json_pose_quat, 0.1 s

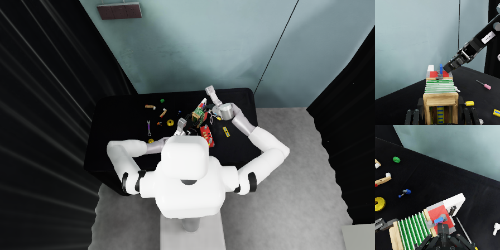R 549 -114 176, 61 36 -71, 52 -85 1, 0. L 493 -47 142, 80 -60 -2, -60 -80 0, 58. Camera -193 4 1278, 48 0 -88, 0 -100 0
{"right": {"position": [0.549, -0.114, 0.176], "rotation": [0.098, -0.889, -0.255, -0.368], "gripper": 0.000}, "left": {"position": [0.493, -0.047, 0.142], "rotation": [0.222, 0.677, -0.225, 0.665], "gripper": 0.058}}

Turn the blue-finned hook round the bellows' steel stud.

{"right": {"position": [0.547, -0.111, 0.178], "rotation": [0.101, -0.888, -0.256, -0.369]}, "left": {"gripper": 0.017}}
